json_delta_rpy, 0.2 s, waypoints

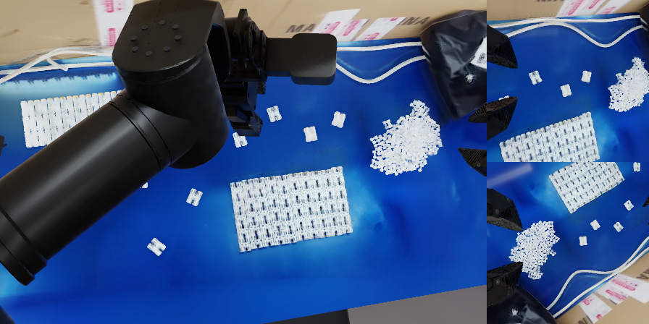R 266 -285 141, 18 29 -94, 86 -51 0, 43. L 350 -13 73, -9 -41 -91, -98 22 0, 39. Camera 184 179 851, 11 -20 -97, -14 -97 19

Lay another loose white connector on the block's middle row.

{"right": {"position": {"x": 0.2, "y": 0.1, "z": 0.1}, "rotation": {"roll": 0.0, "pitch": -0.1, "yaw": 0.0}, "grip": 0.48}, "left": {"position": {"x": -0.3, "y": -22.2, "z": -0.2}, "rotation": {"roll": -0.8, "pitch": 0.0, "yaw": -1.9}, "grip": 0.42}}
